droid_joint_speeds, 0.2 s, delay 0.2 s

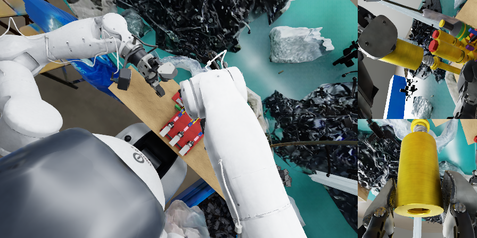R joints 63 -80 -35 -97 -128 -3 -57, 378 31 417, 17 22 -96, -86 51 -4, 50. L joints -120 26 123 -111 102 -22 56, 329 99 388, -4 -100 -4, -45 5 -89, 99. Camera 241 -31 985, 6 6 -100, 69 -73 0

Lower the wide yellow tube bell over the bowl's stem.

[-0.02, 0.01, -0.04, -0.17, -0.06, -0.10, 0.20, 0.93, 0.00, 0.00, 0.00, 0.00, 0.00, 0.00, 0.00, 0.16]
